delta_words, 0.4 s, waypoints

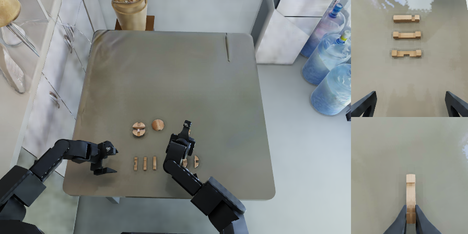R 56 1096 452, 24 76 61, 94 -1 -35, 10. L -239 1086 346, 64 77 1, 2 0 -100, 81. Camera 1154, 1 89 45, 100 -1 0

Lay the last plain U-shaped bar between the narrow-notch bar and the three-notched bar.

R left 60 down 8 near 76 ccw 11 tipleft 1 close 8 L right 0 open 1
